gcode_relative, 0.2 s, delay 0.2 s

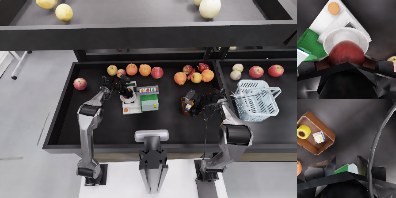R 321 -260 205, 20 26 -94, -78 62 1, 43. L 508 141 135, 33 -29 -90, 64 77 -1, 72. Camera -160 -4 1084, 54 0 -84, -3 -100 -2

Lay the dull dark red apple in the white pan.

T1 G91 G1 X0.0 Y0.0 Z0.0 A0.0 B0.0 C0.0 S43.9
T2 G91 G1 X-0.2 Y-0.1 Z0.4 A0.0 B0.0 C0.0 S31.3
